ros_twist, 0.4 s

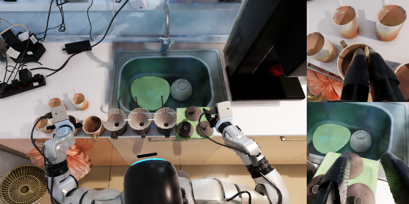R 287 -253 159, 87 11 -48, 12 -99 -1, 39. L 347 332 130, 73 30 -62, 24 -95 -17, 2. Camera 11 -5 862, 44 -4 -90, -14 -99 -3

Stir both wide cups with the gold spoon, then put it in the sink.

right_twist: {linear: {x: 0.000, y: 0.000, z: 0.000}, angular: {x: 0.00, y: 0.00, z: 0.00}}
right_gripper: {position: 0.039}
left_twist: {linear: {x: 0.000, y: 0.001, z: -0.001}, angular: {x: 0.00, y: 0.00, z: 0.00}}
left_gripper: {position: 0.000}
